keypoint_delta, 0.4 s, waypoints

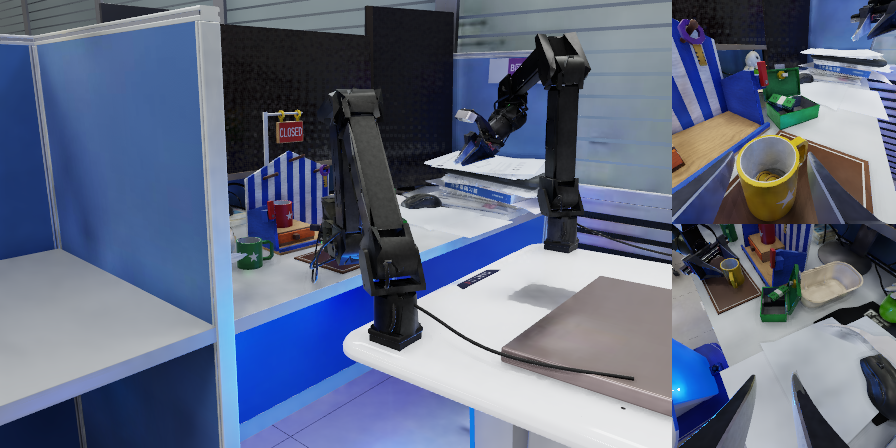R 321 199 1426, -76 62 -19, -25 0 97, 31. L 49 313 1204, 24 8 97, 97 2 -24, 65. Camera 365, 0 25 97, 100 0 0

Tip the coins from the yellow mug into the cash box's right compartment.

R500500500499500504501500496 L501502502502501500492502500
